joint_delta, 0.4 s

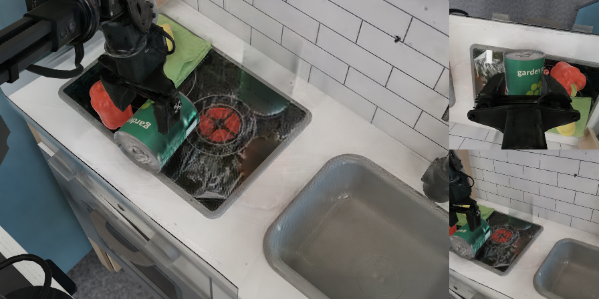R joints 25 1 28 -7 65 21, 247 89 82, 1 -11 -99, -9 99 -11, 51. Camera 23 -205 578, 41 33 -85, 63 -78 0

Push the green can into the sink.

R496515519498466501499
